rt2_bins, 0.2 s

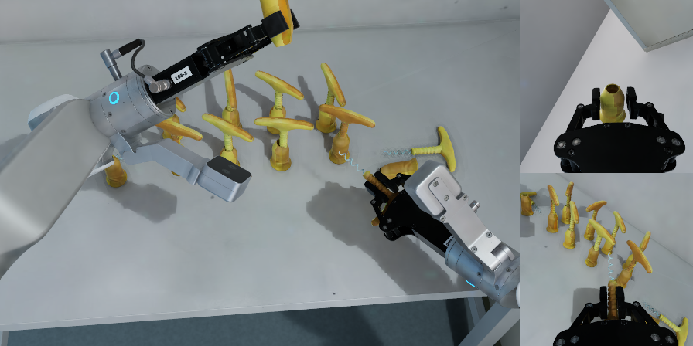R 580 -158 136, 76 56 -32, 65 -70 31, 10. L 584 -20 414, 12 -83 54, 69 -32 -65, 29. Camera 149 1 870, 52 -1 -85, -1 -100 1

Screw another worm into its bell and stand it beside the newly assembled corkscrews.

0 114 145 162 123 94 99 255 128 128 128 128 128 128 255
